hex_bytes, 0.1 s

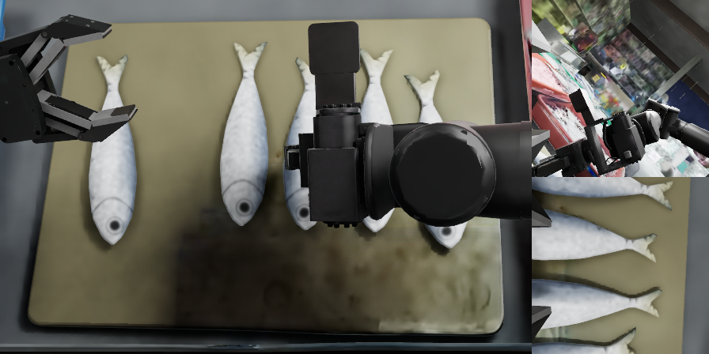R 4 759 266, 0 93 37, 100 0 1, 73. L -198 573 287, 99 -10 11, 15 68 -72, 73. Camera 1624, -10 95 30, 99 10 0

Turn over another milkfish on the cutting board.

7DE8417FA80F7DE7F1514800800800800800800503
